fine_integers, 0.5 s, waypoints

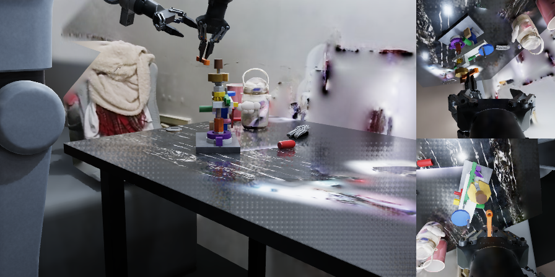R 531 16 243, -2 39 -92, -93 33 16, 10. L 550 95 316, 44 -77 -47, 90 37 23, 97. Camera -278 -1018 304, 61 76 -22, 78 -62 0
53084,1571,24342,-16300,23908,4970,1045,55024,9524,31603,12833,16557,-4864,9743

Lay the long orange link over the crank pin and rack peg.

57987,427,22892,-17304,23619,2619,0,55028,9520,31613,12840,16558,-4858,9785
